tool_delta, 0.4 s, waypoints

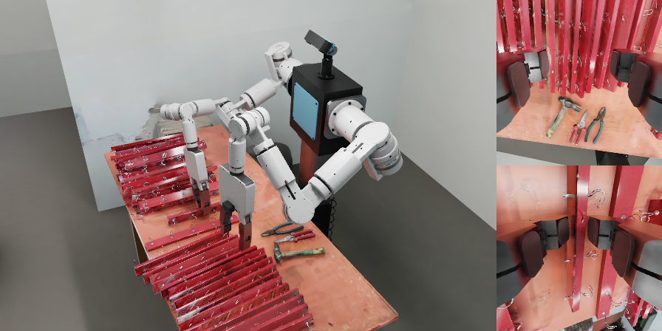R -194 1273 1505, 14 94 -31, 40 -35 -85, 38. L -48 1124 1178, -3 100 -5, -58 2 82, 102. Camera 1298, 0 56 83, 100 0 0

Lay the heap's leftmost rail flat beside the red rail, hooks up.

R499487493491500500502 L498502501500500500501
